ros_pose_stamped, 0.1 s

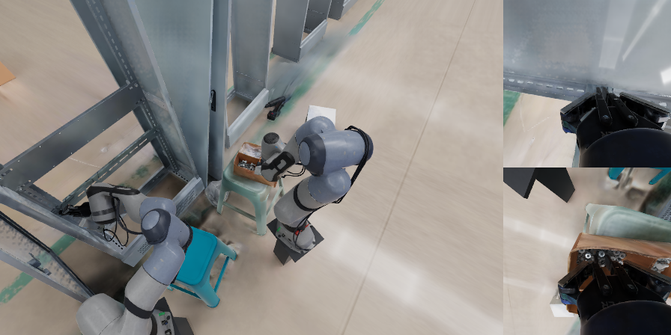R 295 -464 59, 5 -7 -100, 74 67 0, 24. L 659 512 123, 50 86 -11, -5 16 99, 11. Camera -227 20 1208, 44 -31 -84, -58 -82 0
right_pose: {position: {x: 0.2948, y: -0.4638, z: 0.0585}, orientation: {x: 0.405, y: 0.913, z: -0.019, w: 0.038}}
right_gripper: {position: 0.0235}
left_pose: {position: {x: 0.6587, y: 0.5119, z: 0.1231}, orientation: {x: 0.151, y: 0.730, z: 0.631, w: 0.214}}
left_gripper: {position: 0.0108}

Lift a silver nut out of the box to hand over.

right_pose: {position: {x: 0.2976, y: -0.4666, z: 0.0633}, orientation: {x: 0.404, y: 0.914, z: -0.019, w: 0.039}}
right_gripper: {position: 0.0227}
left_pose: {position: {x: 0.6587, y: 0.5119, z: 0.1231}, orientation: {x: 0.150, y: 0.730, z: 0.632, w: 0.213}}
left_gripper: {position: 0.0004}
